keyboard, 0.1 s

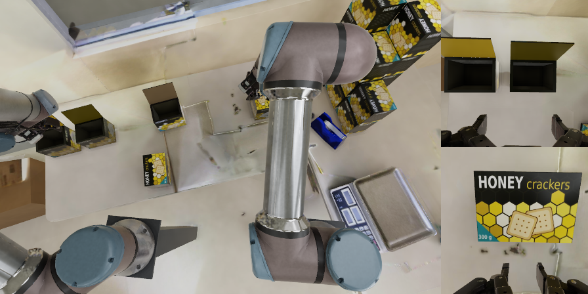R 95 1036 586, -24 97 -4, 19 0 -98, 40. L -716 897 349, 7 100 6, 97 -8 24, 88. Camera 1192, -3 95 30, 100 3 0

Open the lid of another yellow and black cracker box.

L> x1
